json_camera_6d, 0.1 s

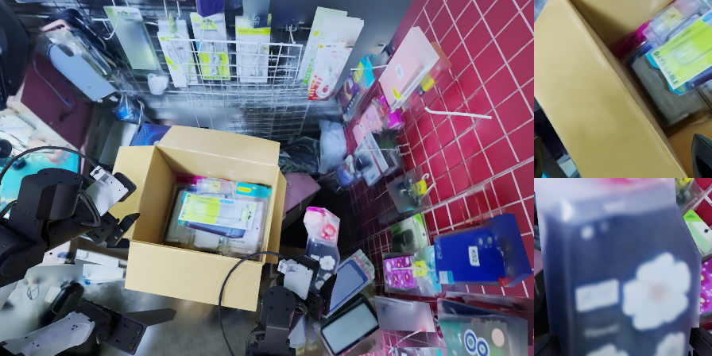R 114 209 661, 61 -43 66, 79 26 -55, 70. L -316 52 626, 18 -19 97, 74 67 0, 90. Camera 963, 4 -38 -92
{"right": {"position": [0.114, 0.209, 0.661], "rotation": [-0.067, -0.862, -0.502, 0.791, 0.261, -0.553], "gripper": 0.070}, "left": {"position": [-0.316, 0.052, 0.626], "rotation": [0.651, -0.713, -0.262, 0.738, 0.674, 0.000], "gripper": 0.090}}

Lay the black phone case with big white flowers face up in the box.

{"right": {"position": [0.087, 0.188, 0.644], "rotation": [-0.223, -0.901, -0.371, 0.836, 0.018, -0.548], "gripper": 0.063}, "left": {"position": [-0.349, 0.052, 0.595], "rotation": [0.436, -0.818, -0.376, 0.877, 0.480, -0.028], "gripper": 0.091}}
